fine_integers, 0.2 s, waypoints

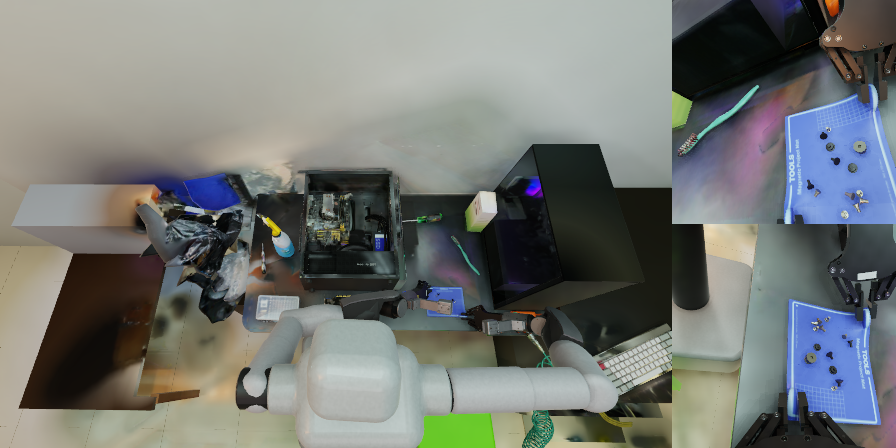R 226 -416 22, 20 70 -68, 96 2 30, 9. L 327 -295 24, 39 -64 -67, -87 -1 -49, 9. Camera 33 35 1282, 41 2 -91, 1 -100 -2
22582,-41627,2244,-17104,-19670,-10263,898,32687,-29456,2448,17716,-21199,12191,889

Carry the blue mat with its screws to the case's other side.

22404,-41620,1840,-17063,-19669,-10176,0,32768,-29564,2319,17722,-21161,12249,0
